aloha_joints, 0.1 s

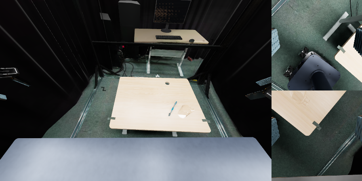R joints 49 -8 -113 100 119 -22, 354 -496 447, 31 2 -95, 62 -76 19, 84. L joints -52 -6 -113 78 -122 119, 355 492 447, 30 -1 -95, 62 -75 21, 84. Torso joints 162. Base. Camera 108 1 746, 64 0 -77, 0 -100 0
[-0.903, -0.107, -1.968, 1.363, -2.136, 2.071, 1.00, 0.862, -0.136, -1.973, 1.753, 2.085, -0.383, 1.00, 0.162, 0.000, 0.000, 0.000]

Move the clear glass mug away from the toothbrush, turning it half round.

[-0.903, -0.107, -1.968, 1.363, -2.136, 2.071, 1.00, 0.862, -0.136, -1.973, 1.753, 2.085, -0.383, 1.00, 0.162, 0.006, 0.008, 0.004]
